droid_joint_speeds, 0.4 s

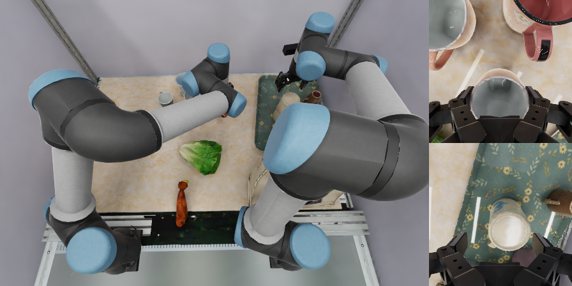R joints -199 -77 99 -112 -90 -29, 572 -358 204, 0 0 -100, 18 -98 0, 85. L joints -224 -56 86 -120 -90 -75, 583 -67 98, 1 0 -100, 51 -86 1, 66. Camera -7 -45 909, 44 0 -90, -2 -100 -1

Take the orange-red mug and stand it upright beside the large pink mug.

[-0.02, 0.00, 0.02, -0.02, 0.00, -0.02, 0.00, 0.00, 0.02, 0.01, -0.03, 0.00, 0.00, 0.69]
